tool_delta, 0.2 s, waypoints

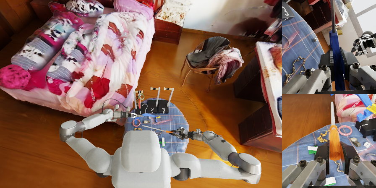R 226 1220 389, -89 37 26, 28 2 96, 18. L -7 1205 531, 98 20 0, 19 -89 -41, 10. Camera 1442, -1 84 54, 100 1 0

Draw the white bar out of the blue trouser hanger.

R498488500495501504482 L522523485507508505490
